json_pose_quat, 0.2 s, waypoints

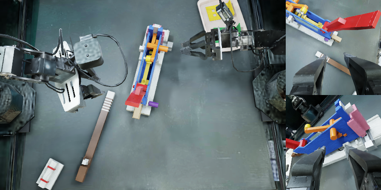R 128 -126 139, 7 97 -24, 74 -21 -64, 31. L -21 112 270, 3 -57 -82, -96 -24 13, 27. Camera -199 8 874, 24 0 -97, -4 -100 -1
{"right": {"position": [0.128, -0.126, 0.139], "rotation": [0.554, -0.728, -0.298, -0.272], "gripper": 0.031}, "left": {"position": [-0.021, 0.112, 0.270], "rotation": [0.229, 0.765, -0.572, 0.190], "gripper": 0.027}}

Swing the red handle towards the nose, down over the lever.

{"right": {"position": [0.128, -0.127, 0.139], "rotation": [0.556, -0.728, -0.295, -0.273]}, "left": {"position": [-0.033, 0.091, 0.267], "rotation": [0.200, 0.656, -0.669, 0.285]}}
